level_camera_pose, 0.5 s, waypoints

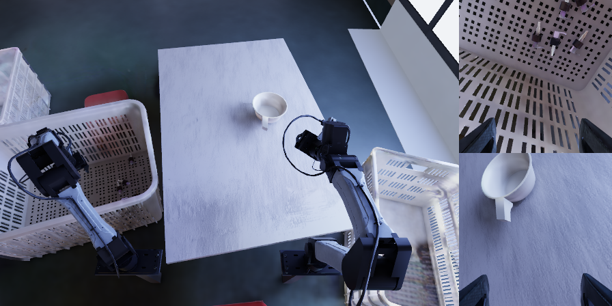R 284 707 517, -9 63 77, 87 43 -25, 65. L -611 938 503, 0 100 0, 76 0 65, 61. Camera 1344, 2 83 55, 100 -2 0
R571677379491563577587543475065 L347735376500600500576500565061

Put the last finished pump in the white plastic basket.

R571677379491563577587543476066 L347707376499600501577500564062
